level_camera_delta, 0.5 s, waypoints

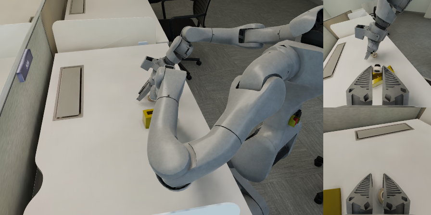R -108 822 1123, -57 82 6, 11 0 99, 41. L -7 713 960, -10 69 72, 98 19 -5, 36. Camera 860, 0 63 78, 100 0 0

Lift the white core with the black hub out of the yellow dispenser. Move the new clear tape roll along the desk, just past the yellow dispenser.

R522496509500500500524 L508504497498507497496
